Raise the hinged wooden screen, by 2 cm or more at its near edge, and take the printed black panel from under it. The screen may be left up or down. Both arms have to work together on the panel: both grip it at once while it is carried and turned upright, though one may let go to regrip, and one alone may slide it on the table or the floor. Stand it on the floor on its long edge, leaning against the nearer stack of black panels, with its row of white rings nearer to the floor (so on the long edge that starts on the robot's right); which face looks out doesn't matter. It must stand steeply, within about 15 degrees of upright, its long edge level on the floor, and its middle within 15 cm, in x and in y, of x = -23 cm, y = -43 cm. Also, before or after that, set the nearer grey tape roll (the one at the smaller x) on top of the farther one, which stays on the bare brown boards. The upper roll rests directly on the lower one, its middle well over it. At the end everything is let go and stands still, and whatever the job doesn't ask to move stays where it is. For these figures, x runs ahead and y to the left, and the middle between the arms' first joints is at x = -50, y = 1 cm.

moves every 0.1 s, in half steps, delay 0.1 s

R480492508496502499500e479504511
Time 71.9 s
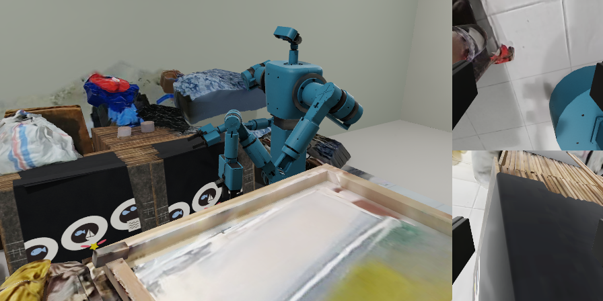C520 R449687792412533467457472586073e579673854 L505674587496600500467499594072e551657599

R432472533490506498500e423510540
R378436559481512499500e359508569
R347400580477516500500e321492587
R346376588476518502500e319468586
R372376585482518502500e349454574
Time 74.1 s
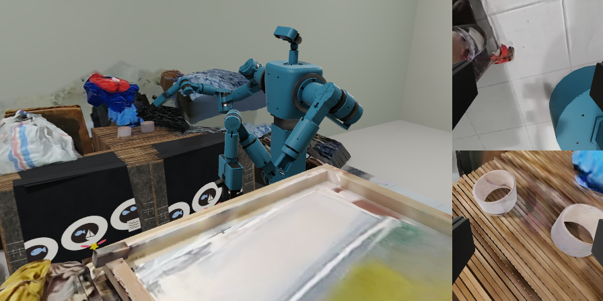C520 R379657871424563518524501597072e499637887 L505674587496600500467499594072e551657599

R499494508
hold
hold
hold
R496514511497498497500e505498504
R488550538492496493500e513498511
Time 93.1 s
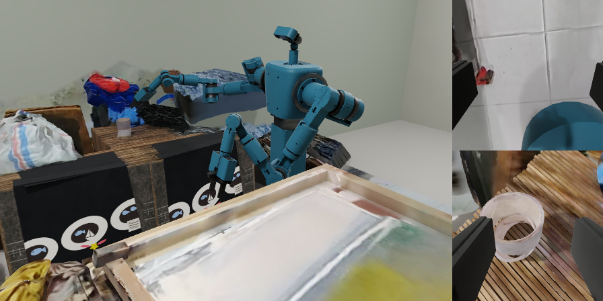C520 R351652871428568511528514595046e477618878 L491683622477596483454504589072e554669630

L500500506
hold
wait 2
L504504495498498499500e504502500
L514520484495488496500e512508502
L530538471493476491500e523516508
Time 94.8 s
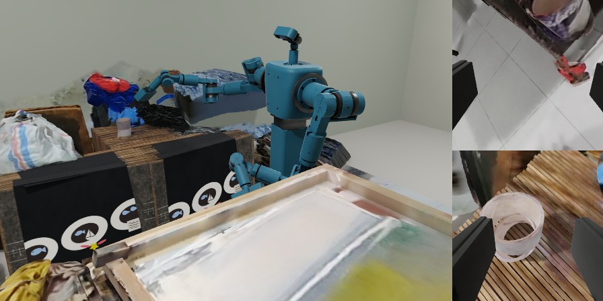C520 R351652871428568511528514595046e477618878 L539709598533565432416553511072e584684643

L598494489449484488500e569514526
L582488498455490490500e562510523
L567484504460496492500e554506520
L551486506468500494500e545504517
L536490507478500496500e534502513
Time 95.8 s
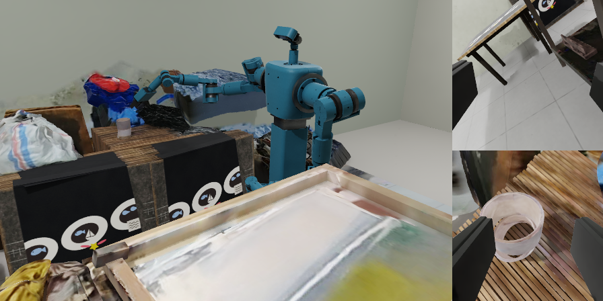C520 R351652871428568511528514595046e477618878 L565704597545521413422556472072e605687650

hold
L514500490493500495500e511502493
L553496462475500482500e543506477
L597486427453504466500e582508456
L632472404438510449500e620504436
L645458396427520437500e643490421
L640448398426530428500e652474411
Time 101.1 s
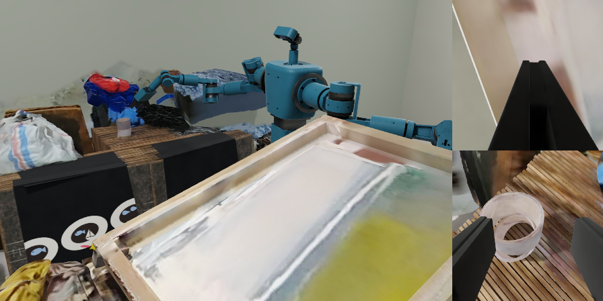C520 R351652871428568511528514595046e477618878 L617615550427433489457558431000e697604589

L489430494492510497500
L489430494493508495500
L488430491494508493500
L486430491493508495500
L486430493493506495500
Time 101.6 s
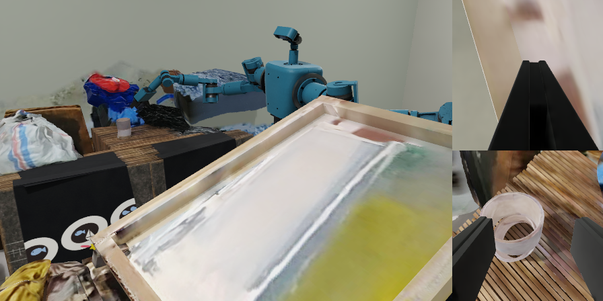C520 R351652871428568511528514595046e477618878 L614597548423436499454556432000e697588588

L486430493496504494500
L485430490496506494500
L483430489495506496500
L483430489495504496500
L483432489
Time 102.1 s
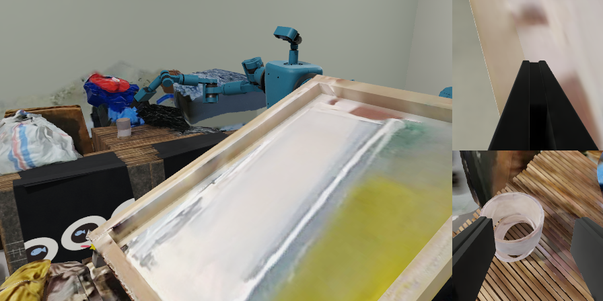C520 R351652871428568511528514595046e477618878 L610580546421439505453556432000e696577590

L481432489498502495500
L479432488498502495500
L479432488
L479432488499500497500
L479434488500500496500
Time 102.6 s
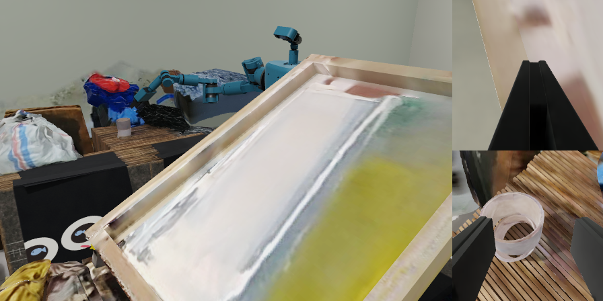C520 R351652871428568511528514595046e477618878 L605563542419442507454556432000e695567592

L477434487
L475434487499500497500
L475434487500498496500
L473436486
L473434486501496498500
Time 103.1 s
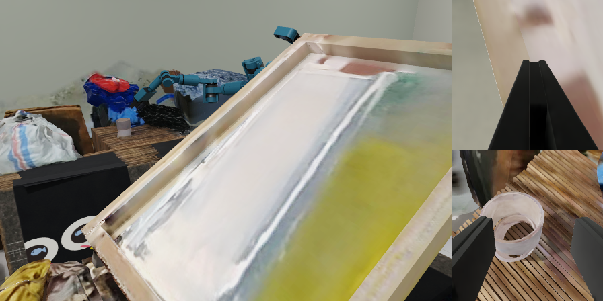C520 R351652871428568511528514595046e477618878 L598544538417445506456558432000e692556594

L472436483501494496500
L473438481501494496500
L473436481503494499500
L471436481503494499500
L471438481503492499500
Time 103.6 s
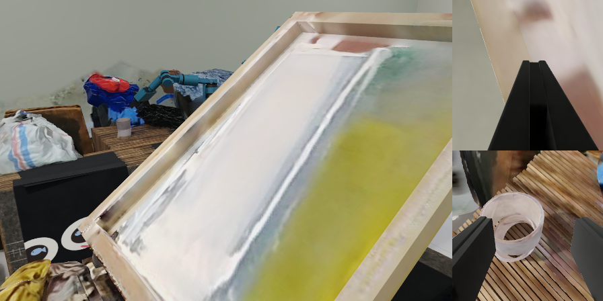C520 R351652871428568511528514595046e477618878 L590528533415447501461561431000e688547595

L469440480503492497500
L469440480503492497500
L468438477501490496500
L468440477503488497500
L469446480503490497500
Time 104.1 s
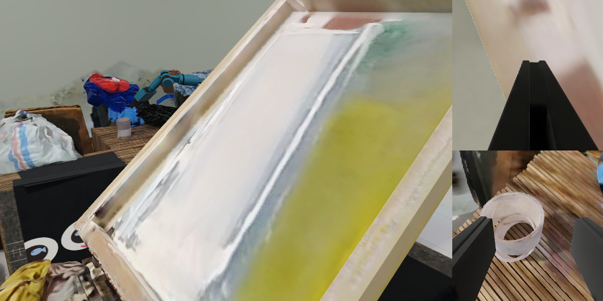C520 R351652871428568511528514595046e477618878 L582512527414450492469564429000e682536597

L470452483503490497500
L475460487503490497500
L478468490501492498500
L489482494
L498494499
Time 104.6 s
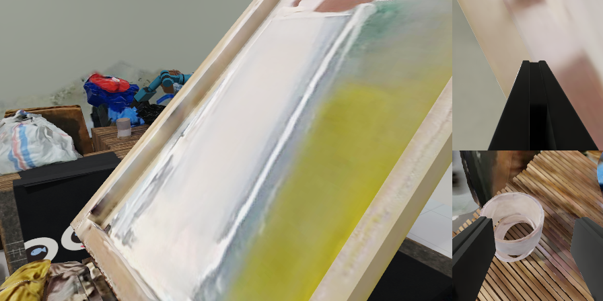C520 R351652871428568511528514595046e477618878 L576502523414452484476566429000e676528600

hold
hold
L508498495503500503500e503504497
L530500481506496513500e517520494
L560506460512492524500e535544487
L606512426524484545500e557580478
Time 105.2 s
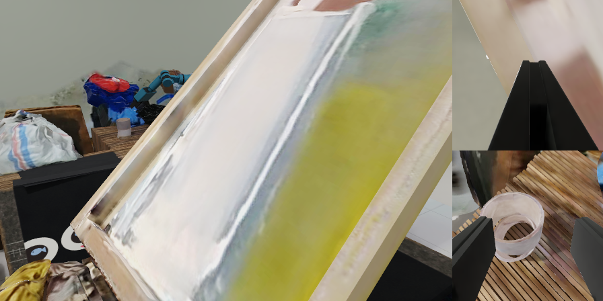C520 R351652871428568511528514595046e477618878 L578501521416448481475566429000e677530600

L612538418529484547500e557594472
L604562415535486549500e552604468
L597588406541488551500e547620460
L579614403547490552500e534630453
L548636405552494549500e521634450
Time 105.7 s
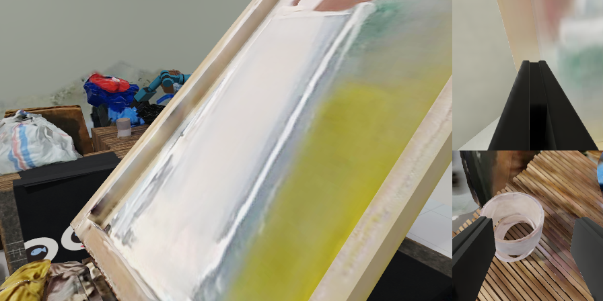C520 R351652871428568511528514595046e477618878 L606516497450429451453570446000e690556592

L510650414556502544500e504632444
L470654431556508540500e489626443
L435646450554512533500e473616441
L404630471548518526500e464600442
L391608489542522520500e456582445
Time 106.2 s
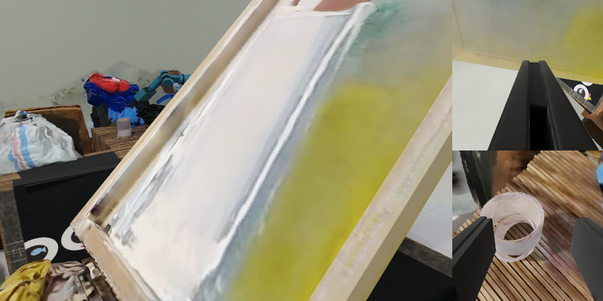C520 R351652871428568511528514595046e477618878 L601556478470449419427567485000e689588577

L387586505538524514500e457564454
L398560516528522510500e461548462
L419538517519516507500e466532470
L453520510511510504500e479518482
L483506506504504501500e494506493
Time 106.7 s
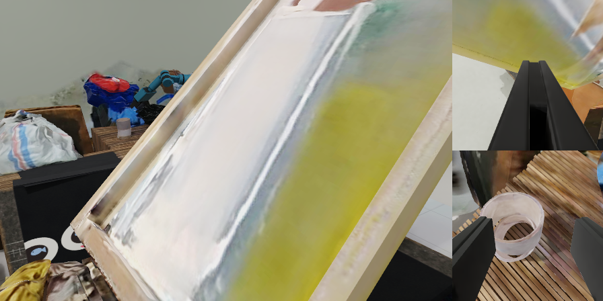C520 R351652871428568511528514595046e477618878 L577574479460468414421560514000e680602567

hold
hold
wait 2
L503506492502498501500e498504499
L512520473506496500500e496512499
L524540447513490499500e492522497
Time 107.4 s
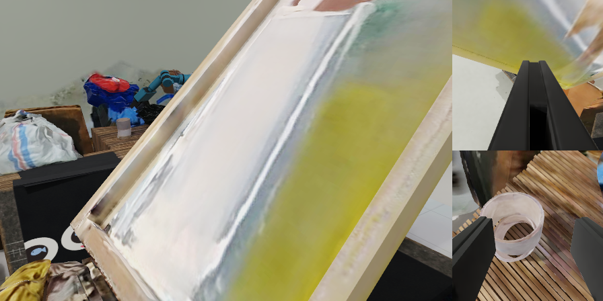C520 R351652871428568511528514595046e477618878 L575576479459470414421559517000e678603566

L536562426520486499500e488532493
L538580414525486501500e481540493
L542600405532484501500e476546489
L538616403537486503500e469552486
L527628410539490504500e461554485
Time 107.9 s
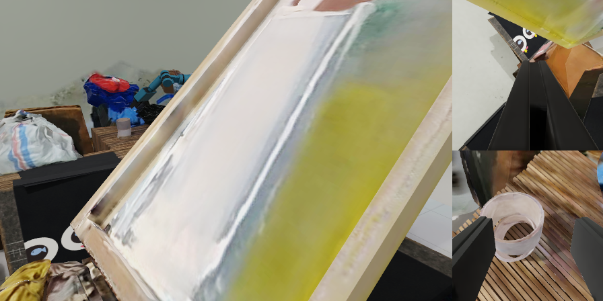C520 R351652871428568511528514595046e477618878 L584598457470493405419555521000e673613564

L514634418540494506500e453554483
L495636428541498511500e446552478
L475632442539502515500e441548476
L455622454539504516500e434542476
L441606463534508519500e431534474
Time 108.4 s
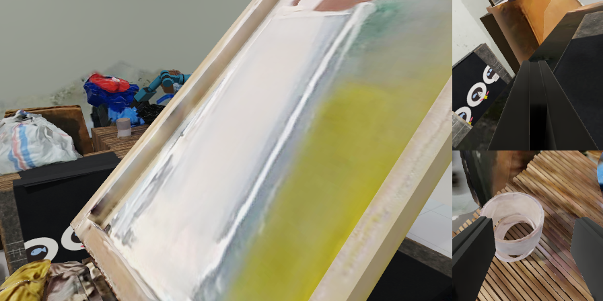C520 R351652871428568511528514595046e477618878 L584635438471527408415538537000e660625559

L427586473528510521500e432526475
L420572481527510521500e431518474
L416550486520510520500e434512476
L421532488516510519500e440506478
L429518491513510518500e447502481
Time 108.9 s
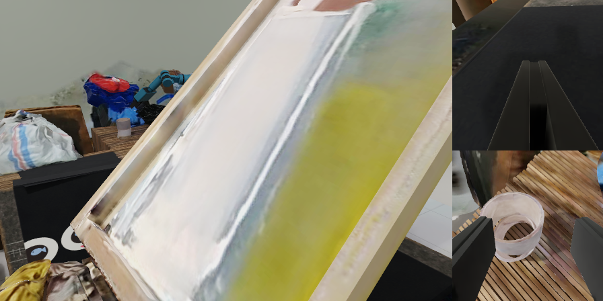C520 R351652871428568511528514595046e477618878 L564655432457542420415512552000e643631553

L441506493509506516500e459498485
L456504497507504511500e470498489
L474500497502504505500e481498493
L490498498e492500497
hold
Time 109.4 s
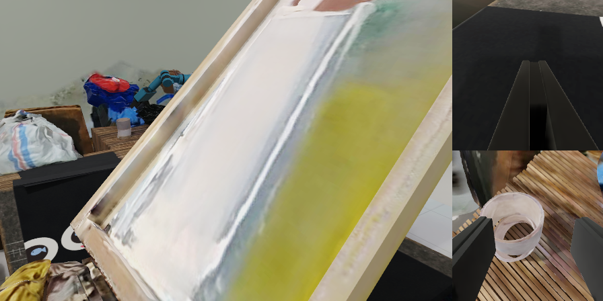C520 R351652871428568511528514595046e477618878 L552657431449542425418501557000e635631550

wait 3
L500502500
L500506500
L500506500
L500504500
L500504500
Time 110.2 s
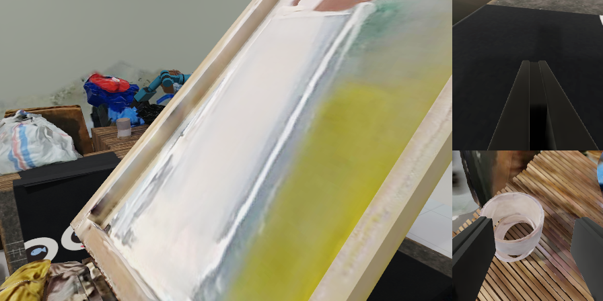C520 R351652871428568511528514595046e477618878 L552658431449542425418501557000e634631550

L500506500
L500506500
L500506500500498500500
L500504500
L500504500
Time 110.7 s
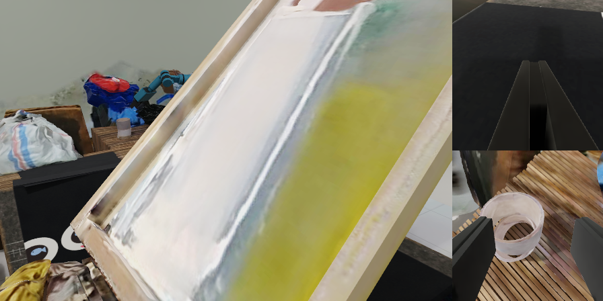C520 R351652871428568511528514595046e477618878 L552659431449542425418501557000e634633550

L500504500
L500504500
L500504500
L500506500
L500506500
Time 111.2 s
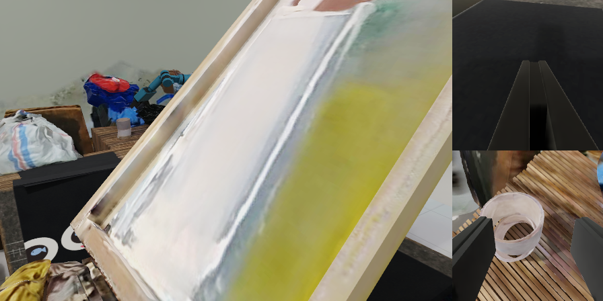C520 R351652871428568511528514595046e477618878 L552661431449542425417501556000e634633550

L500504500
L500504500
L500504500
L500506500
L500500500
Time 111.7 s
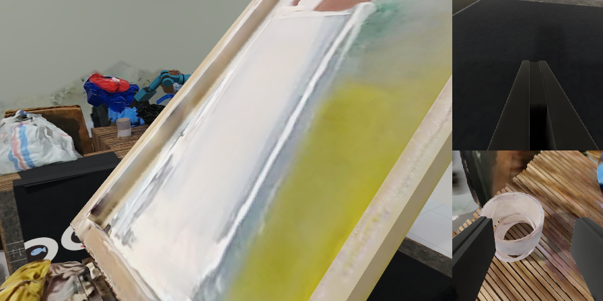C520 R351652871428568511528514595046e477618878 L552661431449541425417501556000e633634551

L500500500
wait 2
L501504503
L502508507
L505508510500498500500
L506508513500496500500
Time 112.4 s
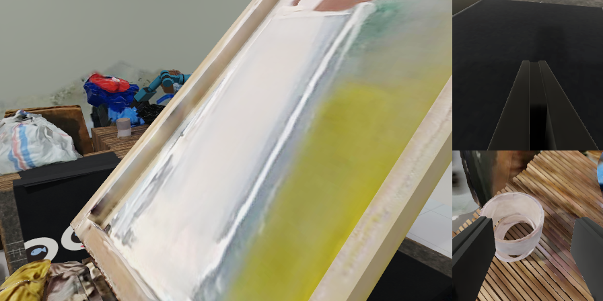C520 R351652871428568511528514595046e477618878 L552661431449541424417501556000e633636552

L508508520500494500500
L509508527502492501500
L508506520
L508504518500496500500
L515504523500494500500
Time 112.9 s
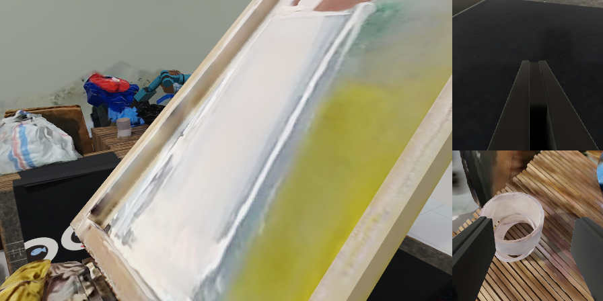C520 R351652871428568511528514595046e477618878 L554661436453540422415501552000e634643556

L516504525500492500500
L516506525501492498500
L514504525502492501500
L500500500500500500500
L500500500500500500500
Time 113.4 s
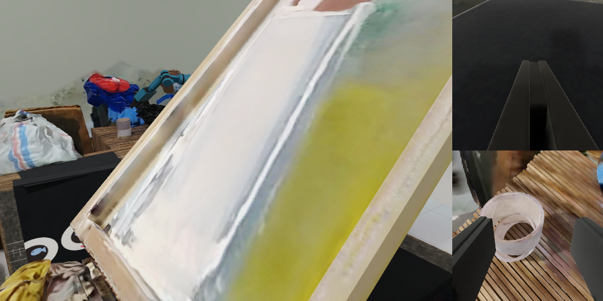C520 R351652871428568511528514595046e477618878 L558661441458541419411501546000e634649561

L494514487
L495504490
hold
hold
hold
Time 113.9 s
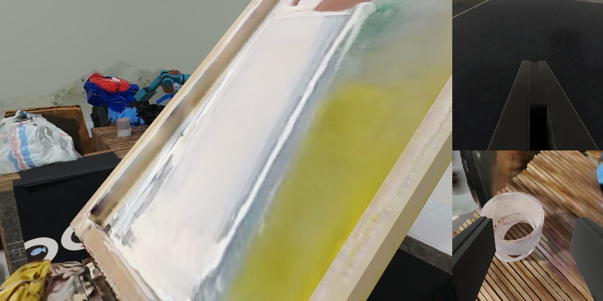C520 R351652871428568511528514595046e477618878 L557661440458541419412501547000e633648560

L500462500500500500540
L500420500500500500540
L498442499500500500530
L499482497498500499514
hold
hold
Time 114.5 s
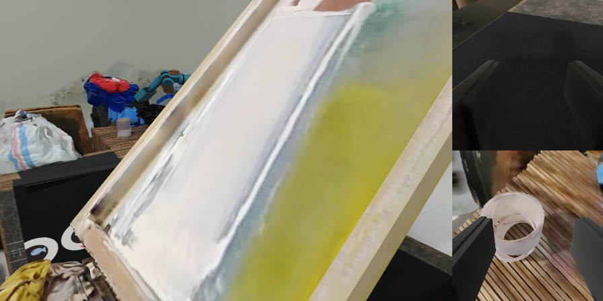C520 R351652871428568511528514595046e477618878 L557652440458542419412501547039e635644558

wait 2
L508500501499498502500e502506505
L530500505498494506500e509524521
L565500509495488509500e517546540
L603500515490480511500e525564565
L647498523484470513500e534576585
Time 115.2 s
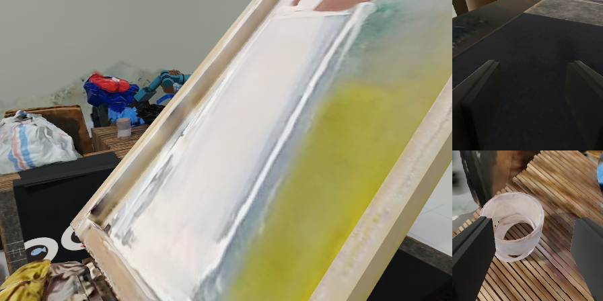C520 R351652871428568511528514595046e477618878 L567652441462537415409499541039e637651564

L696498534483462511500e541580607
L740492555482456508500e544578623
L773482580480450503500e547570637
L794474609479444494500e546558645
L797458638478442490500e543544648
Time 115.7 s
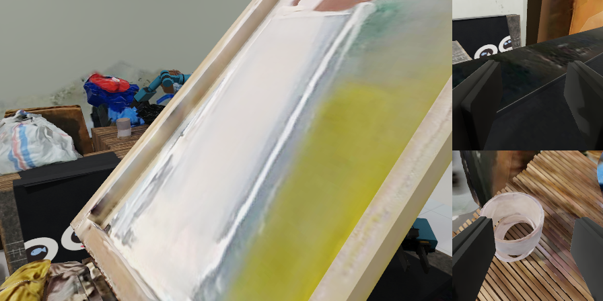C520 R351652871428568511528514595046e477618878 L627648456497518402400497503039e648669594

L776446658478444483500e538530644
L739434666482450480500e530516631
L688436655486458480500e524506609
L633444624489468483500e514502582
L575466575493482489500e508500548
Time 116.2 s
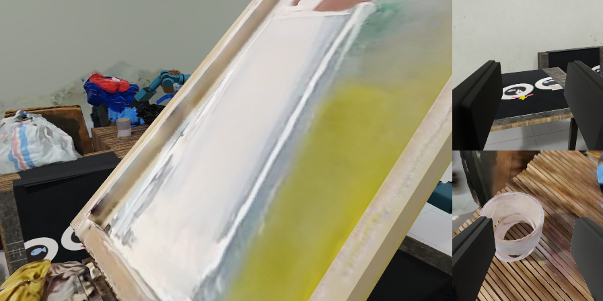C520 R351652871428568511528514595046e477618878 L689632495542498409410508458039e656676626

L527486529498494495500e504500518
L504498506
hold
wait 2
L500504496502500501500e503498497
L500520483506498500500e512492490
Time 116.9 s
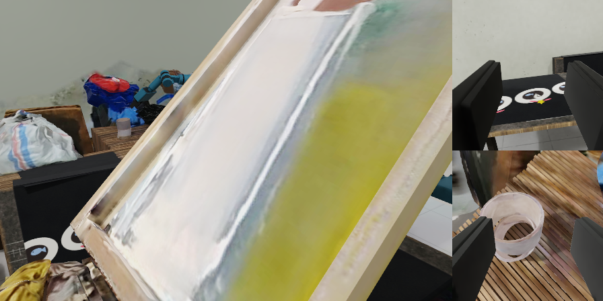C520 R351652871428568511528514595046e477618878 L695629501546495412412510453039e657675631

L497538467511498500500e525486484
L495556451516498497500e537478475
L496570443519496494500e548468469
L498582442522494491500e555460461
L502590443525492484500e558452453
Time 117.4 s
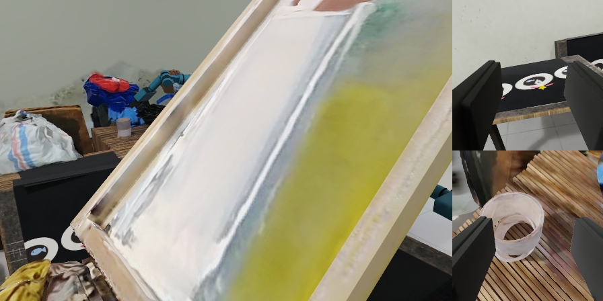C520 R351652871428568511528514595046e477618878 L695640492549504413414516452039e664671626

L508588450524490477500e560444448
L518582458520488469500e560436441
L527568467517488459500e556430435
L532548476510490450500e550426433
L532524482502496443500e543422431
